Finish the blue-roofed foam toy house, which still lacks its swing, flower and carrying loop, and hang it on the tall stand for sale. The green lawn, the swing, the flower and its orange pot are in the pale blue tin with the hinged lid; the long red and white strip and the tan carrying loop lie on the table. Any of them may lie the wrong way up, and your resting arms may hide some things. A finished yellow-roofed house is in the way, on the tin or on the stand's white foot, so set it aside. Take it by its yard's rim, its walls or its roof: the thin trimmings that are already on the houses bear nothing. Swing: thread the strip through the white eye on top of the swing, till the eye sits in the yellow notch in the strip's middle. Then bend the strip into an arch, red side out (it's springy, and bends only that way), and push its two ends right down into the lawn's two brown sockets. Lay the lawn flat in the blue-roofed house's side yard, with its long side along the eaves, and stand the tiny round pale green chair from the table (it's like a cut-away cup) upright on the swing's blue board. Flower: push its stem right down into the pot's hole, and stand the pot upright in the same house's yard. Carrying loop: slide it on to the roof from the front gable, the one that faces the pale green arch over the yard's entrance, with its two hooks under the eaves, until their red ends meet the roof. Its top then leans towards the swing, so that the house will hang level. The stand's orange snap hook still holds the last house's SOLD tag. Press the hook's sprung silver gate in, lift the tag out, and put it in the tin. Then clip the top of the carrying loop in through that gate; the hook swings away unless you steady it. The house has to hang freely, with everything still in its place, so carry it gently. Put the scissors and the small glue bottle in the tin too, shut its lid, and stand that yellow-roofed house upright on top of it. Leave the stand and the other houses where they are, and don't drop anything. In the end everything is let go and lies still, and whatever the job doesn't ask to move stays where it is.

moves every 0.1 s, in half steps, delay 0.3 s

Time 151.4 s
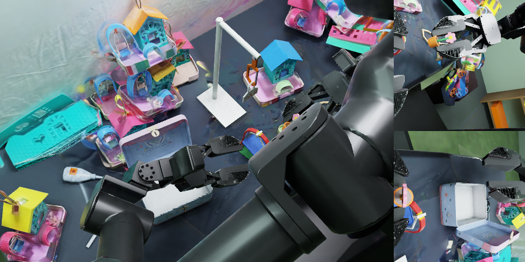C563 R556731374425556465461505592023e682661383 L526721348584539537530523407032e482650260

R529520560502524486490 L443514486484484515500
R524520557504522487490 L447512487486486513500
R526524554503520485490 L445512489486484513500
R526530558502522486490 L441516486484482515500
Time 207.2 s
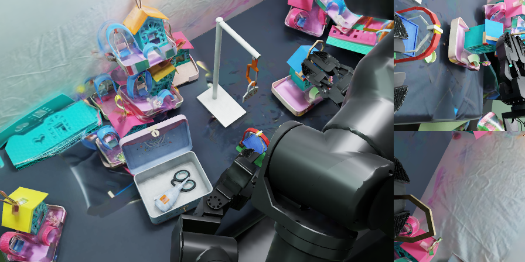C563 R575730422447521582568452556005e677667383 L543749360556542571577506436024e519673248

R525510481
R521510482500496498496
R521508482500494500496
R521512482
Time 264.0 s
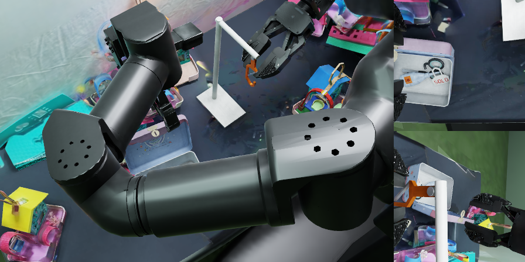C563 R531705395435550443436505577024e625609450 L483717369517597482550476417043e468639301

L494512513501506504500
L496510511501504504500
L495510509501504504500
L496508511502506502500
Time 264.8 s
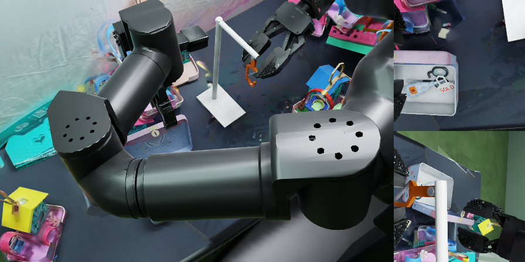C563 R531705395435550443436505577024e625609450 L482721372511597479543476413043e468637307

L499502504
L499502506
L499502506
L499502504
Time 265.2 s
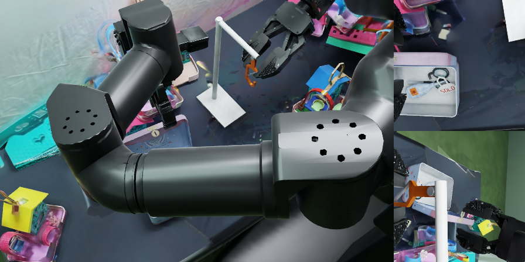C563 R531705395435550443436505577024e625609450 L481721372511597479542476412043e468635308

L499502504
L499502504
L499502504
L499502504
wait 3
L500516498
L499530496498500500500
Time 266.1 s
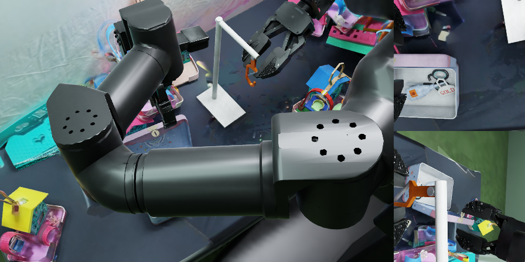C563 R531705395435550443436505577024e625609450 L481722373510597480542477412043e468635308

L501528494
L502522498
L500520498498500498500
L500520498
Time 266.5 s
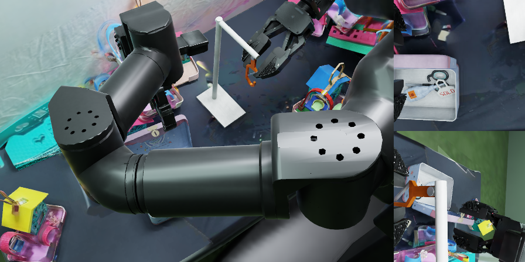C563 R531705395435550443436505577024e625609450 L481725372510597479542477412043e468636308

L502516498
L502510500
L502508500
L500510500
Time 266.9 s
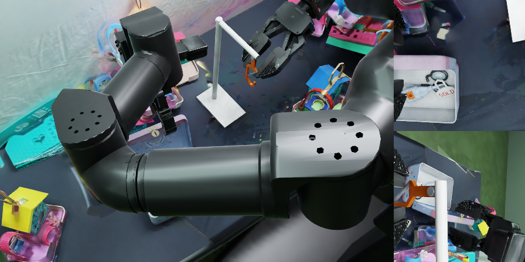C563 R531705395435550443436505577024e625609450 L481729372511597478542476413043e469638309

L502512498
L502512498
L500510500
L500506500
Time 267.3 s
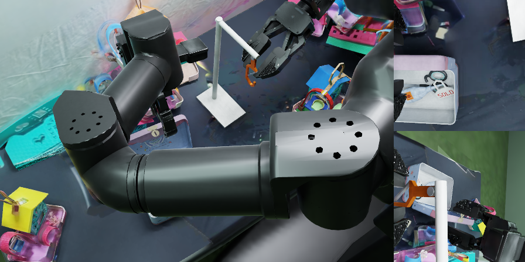C563 R531705395435550443436505577024e625609450 L481730372511597478542476413043e469639309

hold
L500500502500500500494
L500500502500500500494
L500500502500500500488
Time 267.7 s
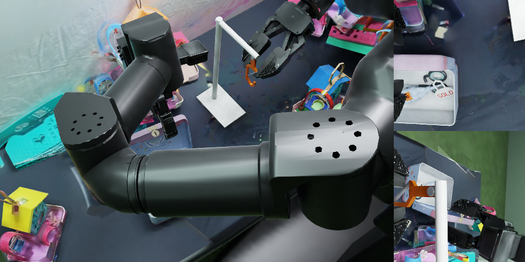C563 R531705395435550443436505577024e625609450 L481732371511597478542475413043e469640309

L500500500500500500488
L500500500500500500488
L500500500500500500488
L500500500500500500488
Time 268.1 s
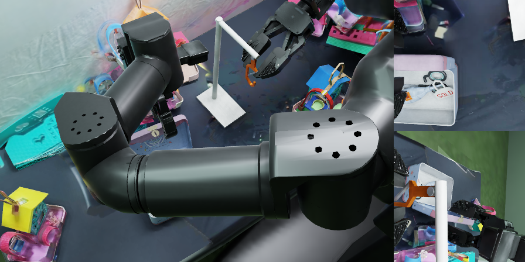C563 R531705395435550443436505577024e625609450 L482732371511597478542475413034e469640309

L500500500500500500488
L500500500500500500488
L500500500500500500489
L500500500500500500494
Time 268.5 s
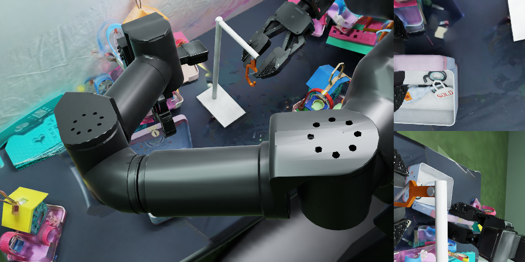C563 R531705395435550443436505577024e625609450 L482732371511597478542475413021e469640309

L500500500500500500494
L500500500500500500494
L500500500500500500504
hold
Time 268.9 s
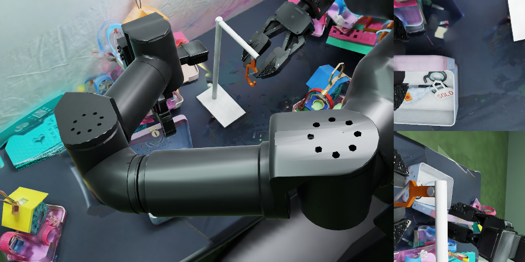C563 R531705395435550443436505577024e625609450 L482732371511597478542475413019e469640308

hold
L506496487514500508500
L514492473527500514500
L520492462533500515500
L522494462533500515500
L522498462531502515500
L523500459531502515500
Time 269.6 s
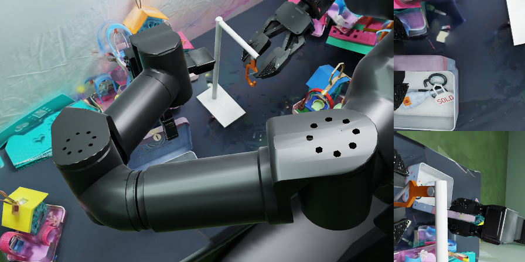C563 R531705395435550443436505577024e625609450 L483731368503600494544493410019e468640297

L523504459531500515500
L525506457531500515500
L525510457531500515500
L527512457531500513500
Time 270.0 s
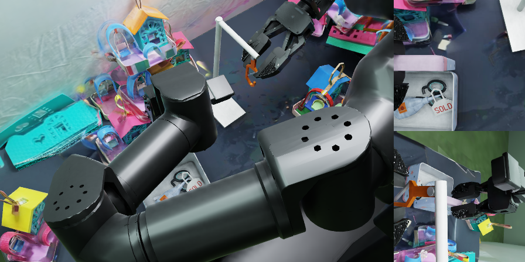C563 R531705395435550443436505577024e625609450 L486730362492599515543517411019e470640281

L519510468515500505500
L513508481
L506504497500502500540
L506504497500502500540
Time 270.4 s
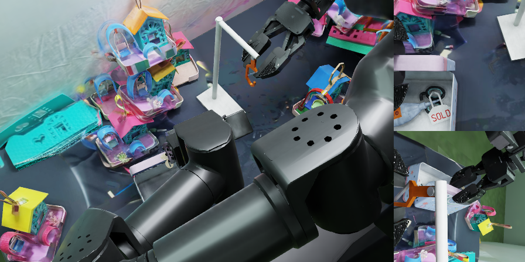C563 R531705395435550443436505577024e625609450 L489731355482591537540541418019e474641266

L504502497500500498536
L502500500500500500518
L500500502500500500507
hold
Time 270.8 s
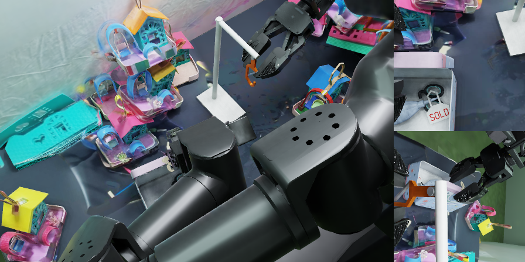C563 R531705395435550443436505577024e625609450 L490732354482591537540541418049e475640265

hold
hold
hold
L506510489
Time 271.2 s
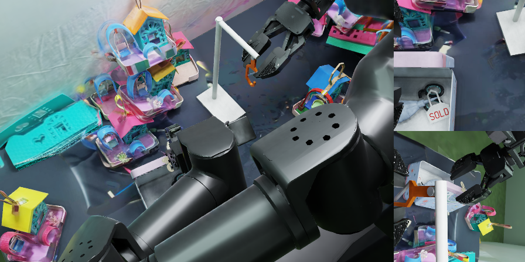C563 R531705395435550443436505577024e625609450 L490732354482591537540541418061e475640265

L512520476
L518528464
L520528462e516508475
L520526462e518506473
L521524460
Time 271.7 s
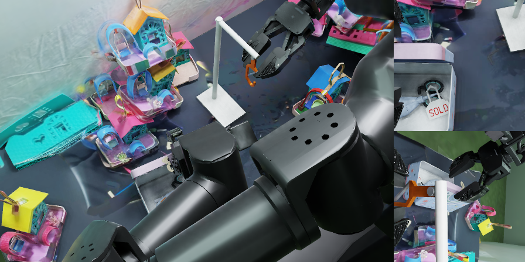C563 R531705395435550443436505577024e625609450 L491734352482591537540541418061e476641263

L517524460
L519526460
L518530464
L518534464
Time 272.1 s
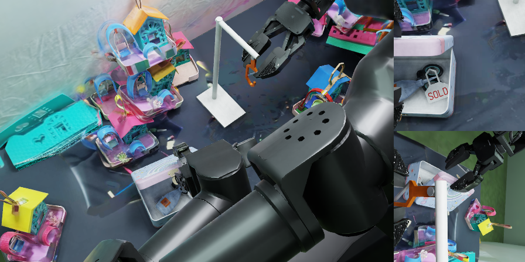C563 R531705395435550443436505577024e625609450 L495739345482591537540541418061e479642259

L516536467
L515538469
L512536474
L511532480
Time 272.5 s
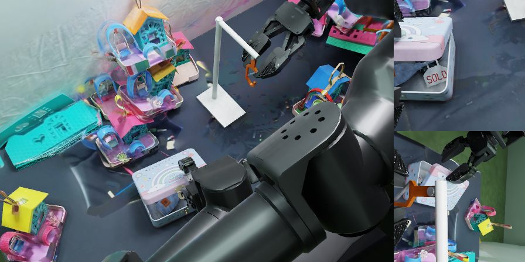C563 R531705395435550443436505577024e625609450 L498744339482591537540541418061e480642256

L509526484
L506516491
L507514493
L505514495
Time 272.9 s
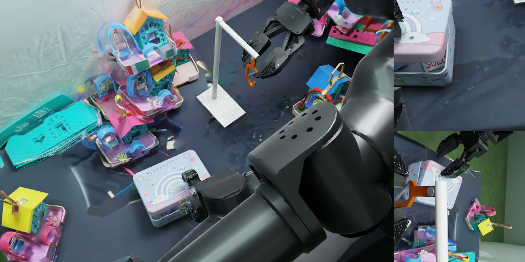C563 R531705395435550443436505577024e625609450 L499751335482591537540541418061e481643256

L505514493
L503512495
L503512495
L503510495
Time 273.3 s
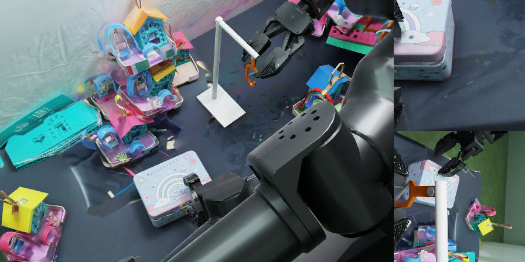C563 R531705395435550443436505577024e625609450 L500753334482591537540541418061e482645256

L503510495
L504508497
L502504498
hold
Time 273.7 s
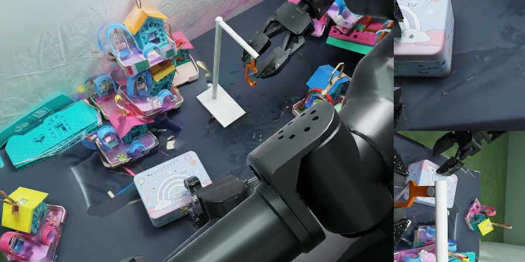C563 R531705395435550443436505577024e625609450 L500755333482591537540541418061e482645256

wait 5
L502504500
L502510498
L502508500
L502506500
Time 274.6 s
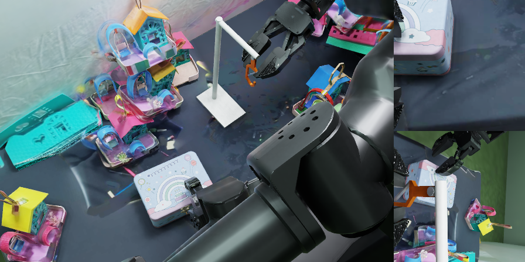C563 R531705395435550443436505577024e625609450 L501756332482591537540541418061e482646257

L502508502
L502512500
L500500500
L500500500500500500500
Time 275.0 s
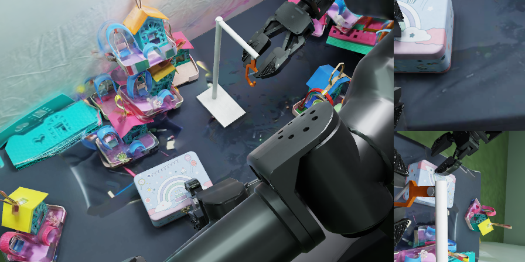C563 R531705395435550443436505577024e625609450 L501757332482591537540541418062e482646257

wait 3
L509476503500500498494
L515452505501500496494
L537448514504500487488
L552460517505500481488
